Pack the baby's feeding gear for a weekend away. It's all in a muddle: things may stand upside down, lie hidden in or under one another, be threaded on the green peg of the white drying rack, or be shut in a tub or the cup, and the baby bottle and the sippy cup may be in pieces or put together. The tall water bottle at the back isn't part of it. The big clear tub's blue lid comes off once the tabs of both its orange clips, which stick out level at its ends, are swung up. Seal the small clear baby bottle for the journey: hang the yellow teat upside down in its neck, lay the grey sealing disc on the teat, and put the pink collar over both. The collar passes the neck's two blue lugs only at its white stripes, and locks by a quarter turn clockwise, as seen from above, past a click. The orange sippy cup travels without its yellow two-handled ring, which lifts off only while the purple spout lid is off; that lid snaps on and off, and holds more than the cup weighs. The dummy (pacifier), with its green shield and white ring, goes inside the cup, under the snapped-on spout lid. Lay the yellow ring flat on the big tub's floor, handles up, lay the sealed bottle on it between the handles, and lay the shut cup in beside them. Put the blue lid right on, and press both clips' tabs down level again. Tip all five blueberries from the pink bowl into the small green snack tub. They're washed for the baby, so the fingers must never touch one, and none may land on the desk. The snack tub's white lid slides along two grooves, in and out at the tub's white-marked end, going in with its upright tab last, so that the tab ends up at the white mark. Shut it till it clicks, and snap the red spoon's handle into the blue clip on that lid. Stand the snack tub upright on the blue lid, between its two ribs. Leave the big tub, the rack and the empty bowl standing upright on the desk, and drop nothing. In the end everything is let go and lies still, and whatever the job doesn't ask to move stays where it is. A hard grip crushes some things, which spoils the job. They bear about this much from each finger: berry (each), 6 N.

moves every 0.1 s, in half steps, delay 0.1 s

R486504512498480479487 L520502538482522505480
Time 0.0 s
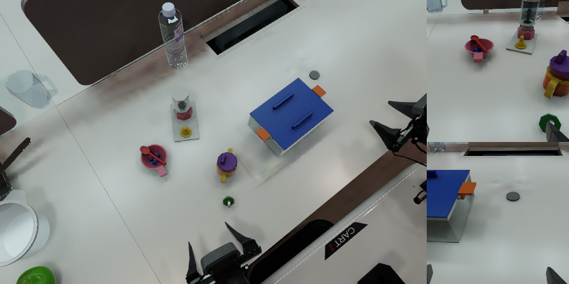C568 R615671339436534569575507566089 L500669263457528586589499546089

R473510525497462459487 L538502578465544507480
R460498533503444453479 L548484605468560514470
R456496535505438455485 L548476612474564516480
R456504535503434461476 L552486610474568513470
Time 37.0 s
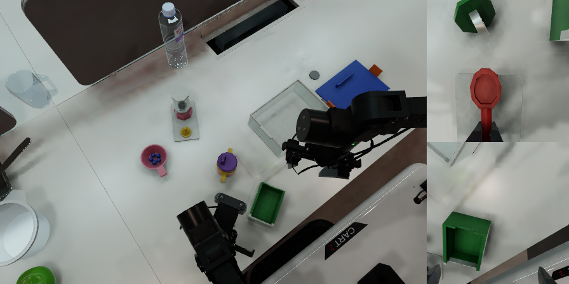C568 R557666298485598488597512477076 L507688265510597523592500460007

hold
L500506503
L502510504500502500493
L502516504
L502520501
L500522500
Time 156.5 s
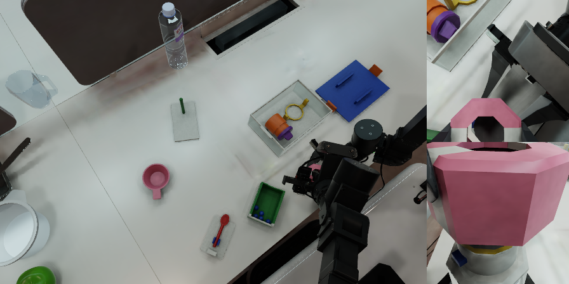C568 R563685294416517449448500586046 L564665296514581557597501475050

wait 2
L503502500500502500490
L503504500499504502490
L503502500
hold
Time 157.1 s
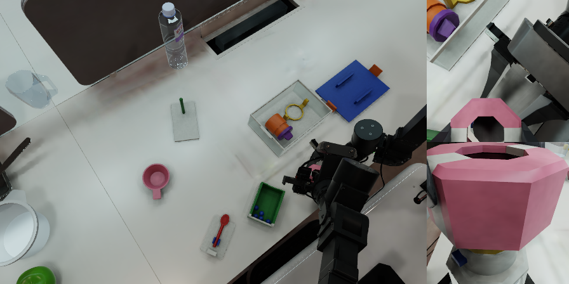C568 R563685294415517449449500586046 L564666296514582556597501475050

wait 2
L503504500502502501490
L503510500502504501490
L503514500
L502516501
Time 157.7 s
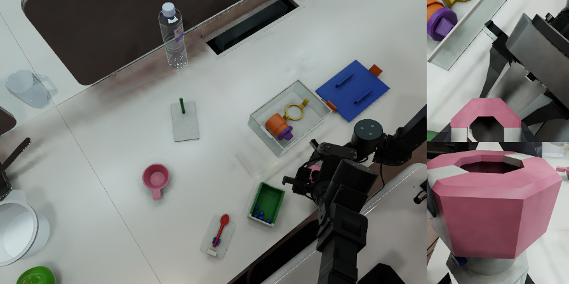C568 R563685294415517449449500586046 L564667295514582556596501473050

L500512500
L502512501
L502512501
L502512501
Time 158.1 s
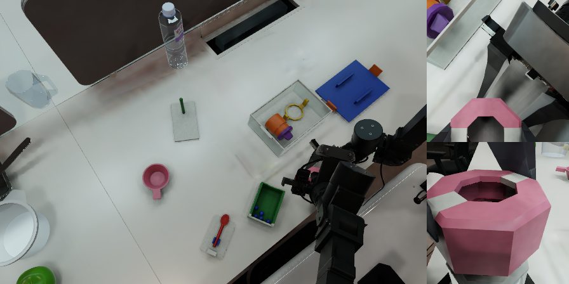C568 R563685294415517449449500586046 L565670295515581556596501473050

L500514500
L500514503
L502514501
L502508501
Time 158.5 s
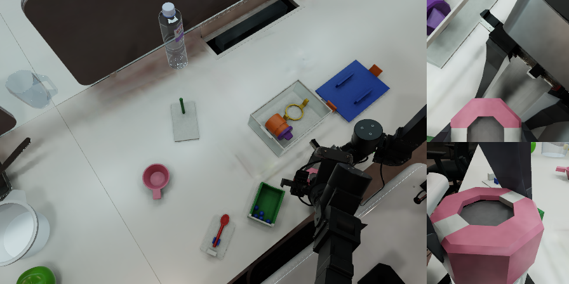C568 R563685294415517449449500586046 L565672295515581556596501473050

hold
L500500500
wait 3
L500500500500520500490
L501500498500538500490
L504500498502550501490
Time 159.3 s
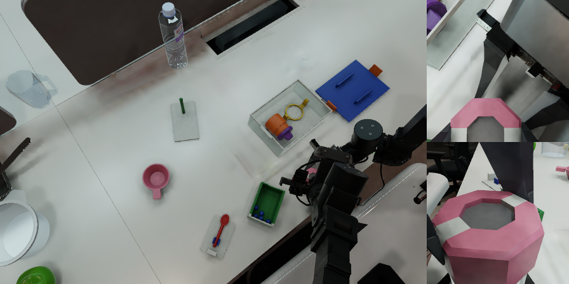C568 R563685294415517449449500586046 L565673295519581555594501466050

L504500498500554503490
L504500498500556503490
L504502498500556503490
L504502498502554501490
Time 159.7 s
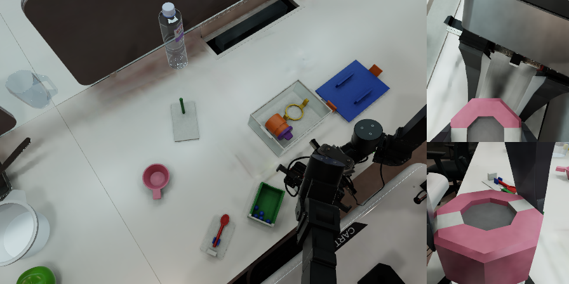C568 R563685294415517449449500586046 L565673295536581546579500438050

L502502497503554502490
L502502497502554504490
L502502497502556504490
L502502497502556501490
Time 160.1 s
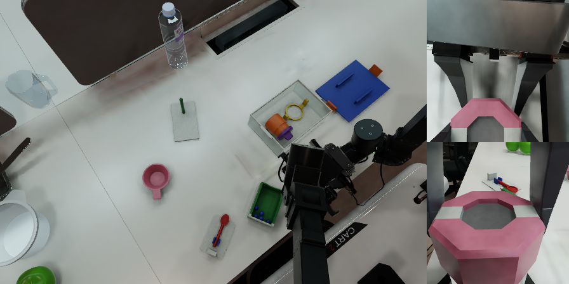C568 R563685294415517449449500586046 L565673295549581532554501416050

L502502497502556501490
L502502497502554501490
L501502496503554502490
L501502496503550502490
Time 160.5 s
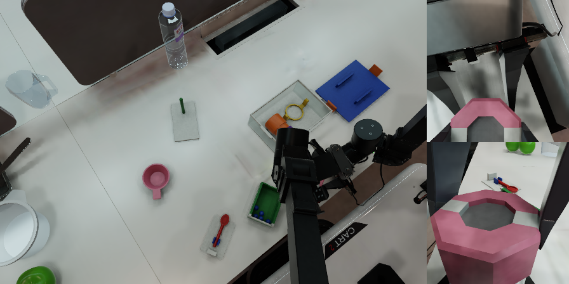C568 R563685294415517449449500586046 L565673295557581514524500403050

L501502496502548501490
L500502497502542501490
L500502497503536500490
L500502497503534500490
